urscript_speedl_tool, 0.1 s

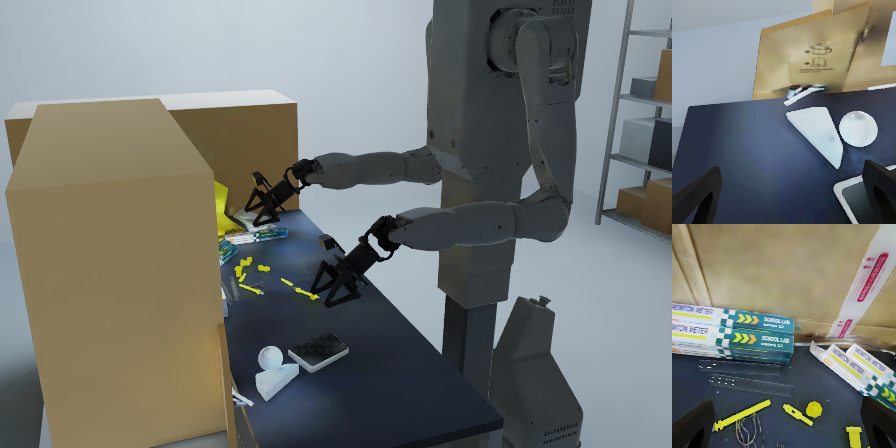R -255 640 1826, -78 59 -21, -37 -16 91, 89. L -31 644 1292, -72 59 -35, -34 14 93, 89. Base. Camera 869, 0 34 94, 100 0 0

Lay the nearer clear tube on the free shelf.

speedl(in_tool([0.000, 0.000, 0.000, 0.00, 0.00, 0.00]), a=5) # right
rq_move(3) # right
speedl(in_tool([0.000, 0.000, 0.000, 0.00, 0.00, 0.00]), a=5) # left
rq_move(2) # left
set_base([0.045, 0.023, 0.00])
